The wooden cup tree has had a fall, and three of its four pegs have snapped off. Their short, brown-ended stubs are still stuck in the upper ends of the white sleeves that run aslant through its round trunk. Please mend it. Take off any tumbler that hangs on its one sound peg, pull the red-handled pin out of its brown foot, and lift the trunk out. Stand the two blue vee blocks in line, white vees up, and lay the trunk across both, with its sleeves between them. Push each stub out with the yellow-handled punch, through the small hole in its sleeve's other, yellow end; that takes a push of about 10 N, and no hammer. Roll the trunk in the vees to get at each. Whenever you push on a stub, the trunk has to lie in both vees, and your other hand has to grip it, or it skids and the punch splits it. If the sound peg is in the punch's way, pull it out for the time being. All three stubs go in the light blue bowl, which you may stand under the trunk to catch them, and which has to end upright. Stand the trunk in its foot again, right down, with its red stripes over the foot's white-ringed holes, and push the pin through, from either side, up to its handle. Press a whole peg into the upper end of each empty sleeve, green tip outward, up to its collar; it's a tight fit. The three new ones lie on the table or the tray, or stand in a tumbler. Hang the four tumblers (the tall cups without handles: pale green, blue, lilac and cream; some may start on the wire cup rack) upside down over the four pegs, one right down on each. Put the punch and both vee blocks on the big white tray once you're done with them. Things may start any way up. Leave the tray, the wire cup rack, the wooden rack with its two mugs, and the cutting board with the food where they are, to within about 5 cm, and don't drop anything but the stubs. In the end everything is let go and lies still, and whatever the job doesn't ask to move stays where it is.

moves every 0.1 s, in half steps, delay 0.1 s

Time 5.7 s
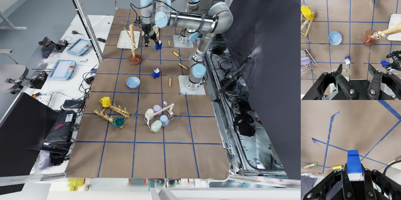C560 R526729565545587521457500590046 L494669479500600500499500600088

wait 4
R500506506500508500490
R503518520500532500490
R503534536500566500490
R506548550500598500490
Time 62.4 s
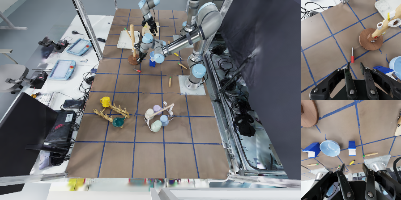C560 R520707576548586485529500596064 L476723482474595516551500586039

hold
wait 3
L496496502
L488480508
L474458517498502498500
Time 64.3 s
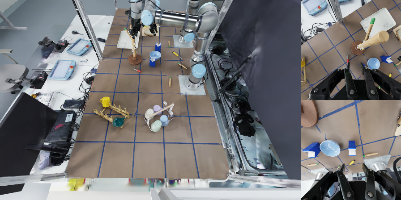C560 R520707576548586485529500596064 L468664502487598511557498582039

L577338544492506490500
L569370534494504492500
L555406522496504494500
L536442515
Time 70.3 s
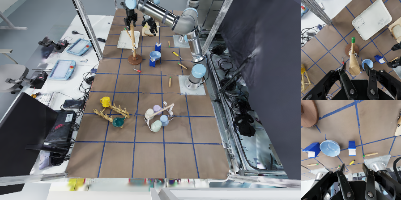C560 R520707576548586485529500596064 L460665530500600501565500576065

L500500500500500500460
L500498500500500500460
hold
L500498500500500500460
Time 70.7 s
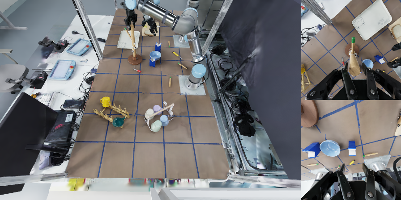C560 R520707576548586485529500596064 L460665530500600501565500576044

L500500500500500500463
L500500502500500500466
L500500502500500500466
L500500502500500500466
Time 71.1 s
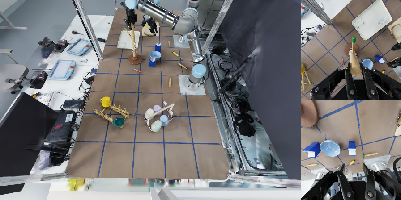C560 R520707576548586485529500596064 L460665530500600501565500576035

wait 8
R502502498500498502500
R506504494498492504500
R514512488494482506500
R523518479490470510500
R533526471486458512500
R545534465482446517500
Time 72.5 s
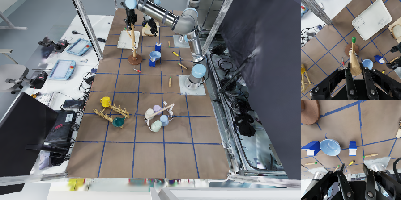C560 R521708575547587486525502597064 L460665530500600501565500576035

R555542458481434519500
R565548452477424523500
R575554450475412525500
R582560447473404525500
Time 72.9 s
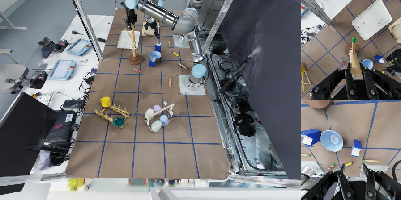C560 R528713570543590491497511599064 L460665530500600501565500576035

R590564447471396527500
R597566449471390527500
R603568451471384527500
R609570455473380527500
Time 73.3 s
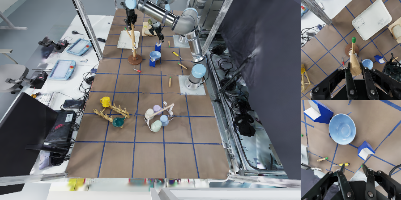C560 R538720564536593497455520587064 L460665530500600501565500576035

R613570459473376525500
R615570465475374525500
R615570469477374525500
R615568475479376525500
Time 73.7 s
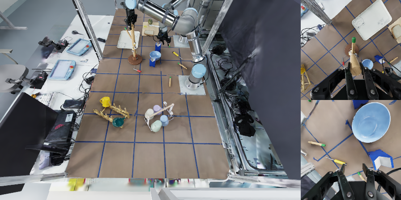C560 R550728559527596501421522557064 L460665530500600501565500576035

R613566481481380523500
R610562487483384523500
R604558493485388520500
R598554499487394520500
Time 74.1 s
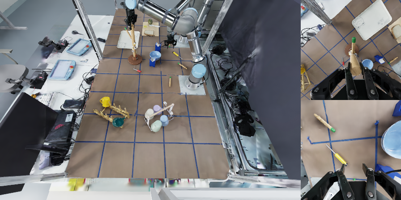C560 R565737556515599503401515502064 L460665530500600501565499576035

R590548501489402518500
R582542506490412516500
R572536506492422514500
R560530506492436512500
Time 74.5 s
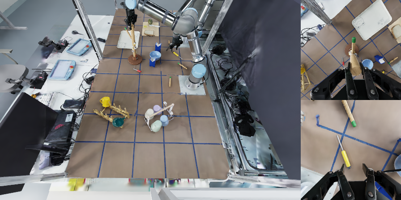C560 R576743556506600502408506461064 L460665530500600501565499576035

R548524507494448510500
R534518505496462508500
R520512503498476506500
R512506502498486504500
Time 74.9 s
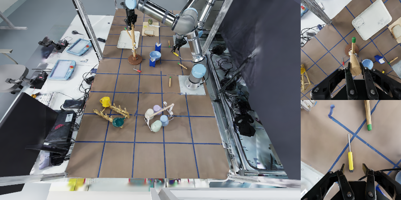C560 R582746556501600501420501440064 L460665530500600501565499576035

R506504502500494502500
hold
hold
hold
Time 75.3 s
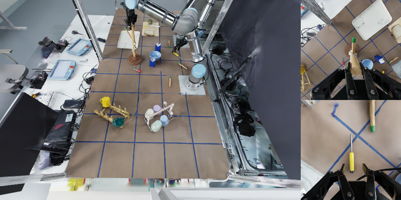C560 R584747557500600501422500437064 L460665530500600501565500576035

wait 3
R502510502498500498481
R506522506496500498481
R508532508496500496481
R510534508
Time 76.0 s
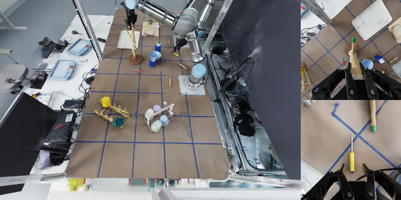C560 R584748557500600500422500437057 L460665530500600501565500576035

R508538506498500496495
R506542504
R504544502
R502538500
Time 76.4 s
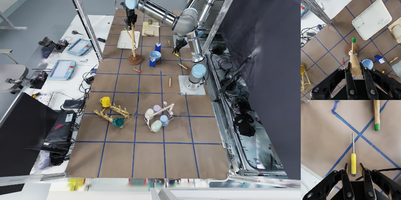C560 R585752558501600499422500437045 L460665530500600501565500576035

R500530500
R500520500
R500514500
R500508500498500500460
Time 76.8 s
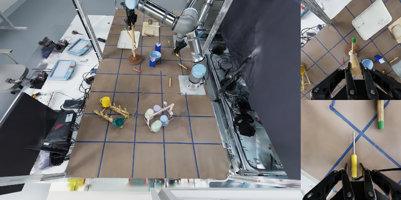C560 R585756558502600499422501437045 L460665530500600501565500576035

R500506500498500500460
R500504500500500500460
hold
R502502500500500500471
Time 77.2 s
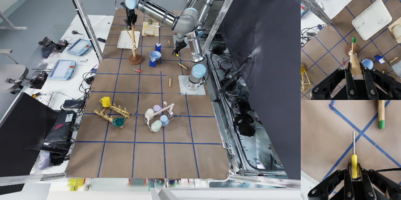C560 R585757558501600499422500437024 L460665530500600501565500576035

R502500500500500500482
R502494502500500500482
R502494500500500500482
R502494500
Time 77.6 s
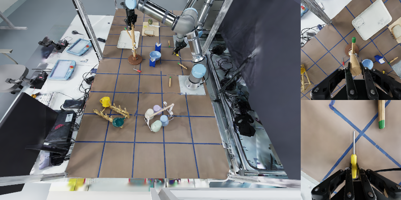C560 R585757558502600499422500437018 L460665530500600501565500576035

R502496500
hold
hold
R498478498
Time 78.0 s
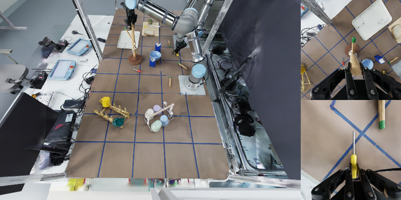C560 R585756558502600499423501437018 L460665530500600501565500576035

R498458498
R498422500
R500394500
R500366500
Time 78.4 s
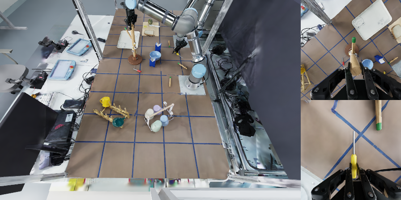C560 R585752558502600499422500437018 L460665530500600501565500576035

R500348500
R502346502
R502348502
R502370502
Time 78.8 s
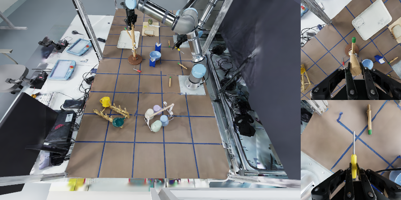C560 R585735558502600499422500437018 L460665530500600501565500576035

R502390502
R502424502
R502452500
R502474500
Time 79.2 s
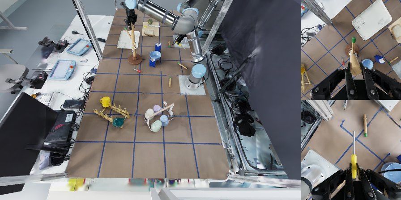C560 R585721558502600499422500437018 L460665530500600501565500576035

R500488500
R500494500
hold
hold
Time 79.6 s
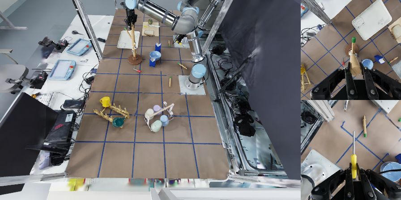C560 R585719558502600499422500437018 L460665530500600501565500576035

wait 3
L500480500
L500460500
L500432498
L500414500
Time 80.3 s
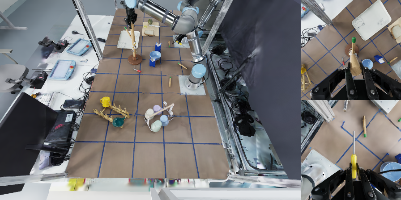C560 R585718558502600499422500437018 L460663530499600501565500576035

L500412500
L500416500
L502440500
L502464498
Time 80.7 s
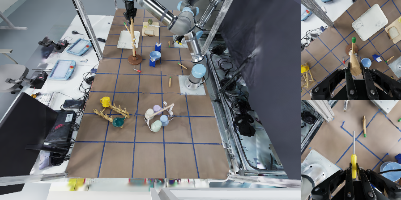C560 R585718558501600499422500437018 L459653530499600501565500576035

L502482498
L500494500
hold
hold
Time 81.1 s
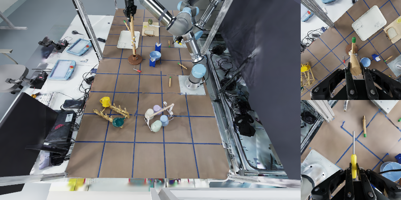C560 R585719558502600499422500437018 L460648530499600501565500576035

hold
hold
hold
hold
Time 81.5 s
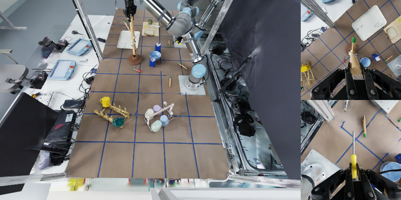C560 R585719558502600499422500437018 L460649530500600501565500576035

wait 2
L502496486
L507488452502502498490
L517476399502504496490
L535464343504508492490
L558458294504510490490
L585458259506512488490
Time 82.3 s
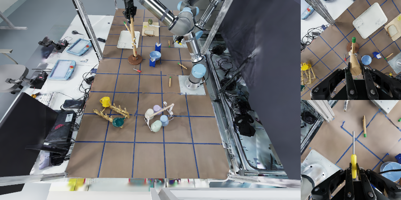C560 R585719558502600499422500437018 L461647520502600501566498575035

L576468308506510490490
L598476303506510490490
L618486308508510490490
L636494308510510490490
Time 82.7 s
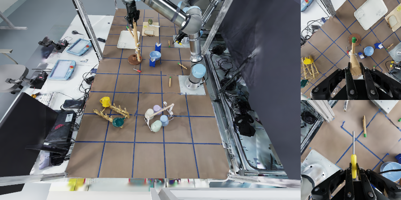C560 R585719558502600499422500437018 L471643494507600503569493572035

L647502322512510490490
L638508352512508492490
L611510393510506494490
L576508434506504496490
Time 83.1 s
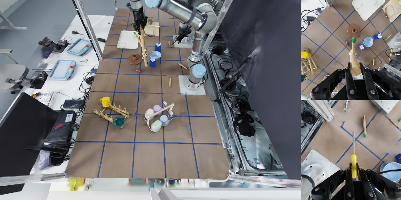C560 R585719558502600499422500437018 L485642474511599507571487569035

L545506463
L525502481
L512500492
L506500496
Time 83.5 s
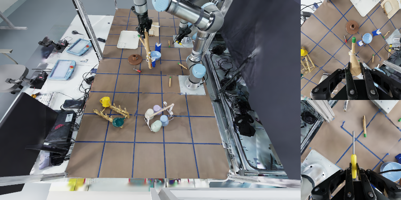C560 R585719558502600499422500437018 L494644466513599509572484568035

hold
hold
hold
hold
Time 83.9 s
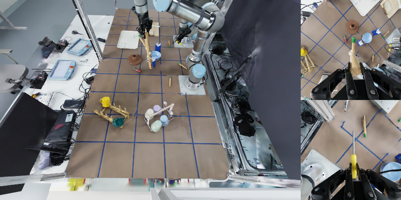C560 R585719558502600499422500437018 L494644466513599509572484568035

hold
L498518506504500496490
L501566518517502481490
L505636536535504461490
L516708556560504440490
L530764577584500423490
L528716567572498438490
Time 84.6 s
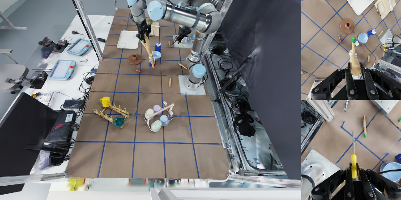C560 R585719558502600499422500437018 L495658470527594521569466563035

L542728581588488431490
L553726590598472429490
L544678573580474442490
L546678581588458439490
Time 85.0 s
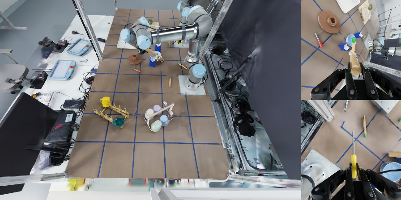C560 R585719558502600499422500437018 L500686479550569553552428546035

L542668581590444439490
L539666583590432437490
L532652575582424441490
L524628561566428448490
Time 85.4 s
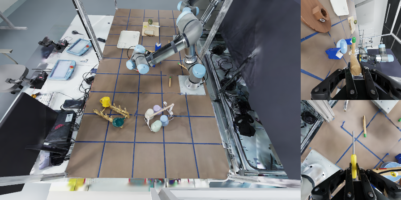C560 R585719558502600499422500437018 L505707489549530582523405521035

L515596544547442461490
L511562526529460473490
L506536514516476484490
L504520508508488492490
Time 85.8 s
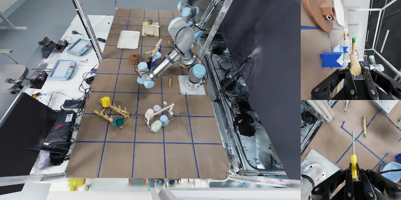C560 R585719558502600499422500437018 L507720495529503596502400502035

L502510504504494496490
L502506502
hold
hold
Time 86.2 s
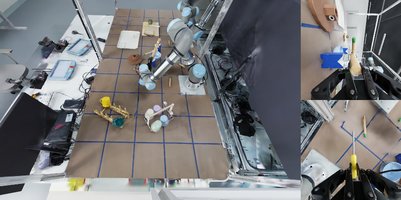C560 R585719558502600499422500437018 L507721496525500597500400500035

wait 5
L498508500
L498516500
L498522500
L498526502
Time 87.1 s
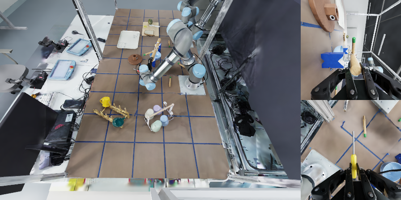C560 R585719558502600499422500437018 L508722496525499597499400499035

L498526502
L498524502500500502490
L498524502
L498520502
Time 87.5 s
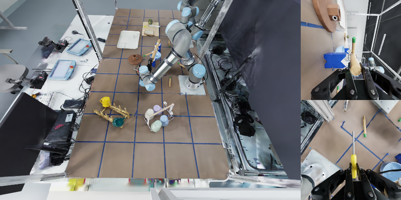C560 R585719558502600499422500437018 L507725496525499597500400499035

L498518502
L500516502
L500516502
L500514502
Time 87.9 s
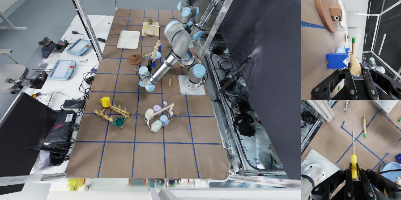C560 R585719558502600499422500437018 L507727496525499597500400499035

L500514502
L500512502
L500512502
L500510502
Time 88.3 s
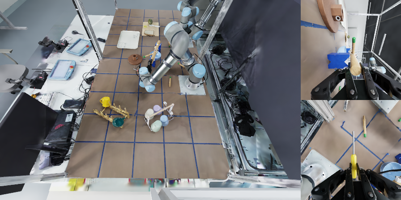C560 R585719558502600499422500437018 L507729496525499597500400499035

L500510502
L500510502
L500510500
L500510500
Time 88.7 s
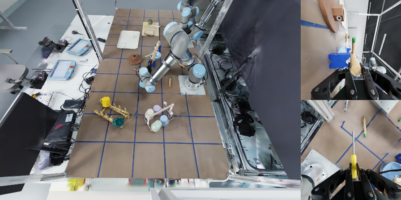C560 R585719558502600499422500437018 L507730496525499597500400499035

L500510500
L500510500
L500510502
L500508502
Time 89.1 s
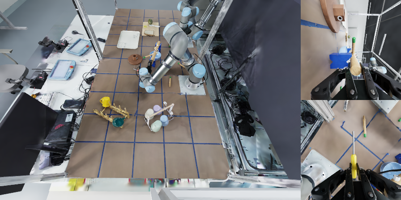C560 R585719558502600499422500437018 L507731496525499597500400499035

L500508502
L500506502
L500504500
hold
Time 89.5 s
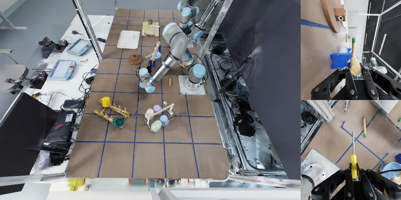C560 R585719558502600499422500437018 L507732496525499597500400499035

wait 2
R486486506506506502490
R453446527520520507490
R412386557541536517490
R373324586557552528490
R390344575549544525490
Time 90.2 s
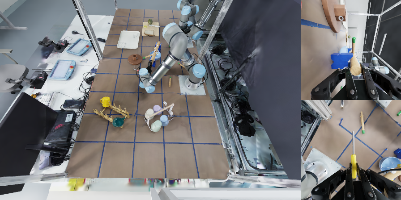C560 R580713561499600506418502443018 L507732496525499597500400499035

R379312586555548532490
R384308584553546536490
R398326573545540533490
R428370552533528525490
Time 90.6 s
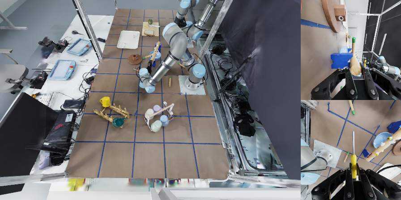C560 R565691571490595530408502461018 L507732496525499597500400499035

R455418533521516517490
R476456517510508510490
R488480508506504504490
R494490504
